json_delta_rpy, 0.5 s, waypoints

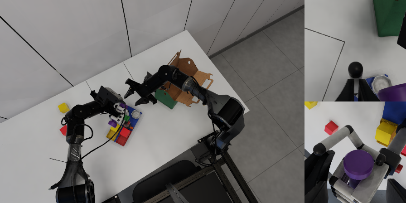R 359 -39 253, 13 72 -68, -69 -43 -59, 55. L 404 22 233, 21 -66 -72, -95 -32 2, 4. Camera 79 19 1038, 27 -16 -95, -51 -86 0

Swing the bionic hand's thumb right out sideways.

{"right": {"rotation": {"roll": 0.0, "pitch": -0.1, "yaw": 0.0}, "grip": 0.56}, "left": {"position": {"x": -3.5, "y": 11.2, "z": 14.0}, "rotation": {"roll": -0.6, "pitch": -0.8, "yaw": 0.2}, "grip": 0.03}}
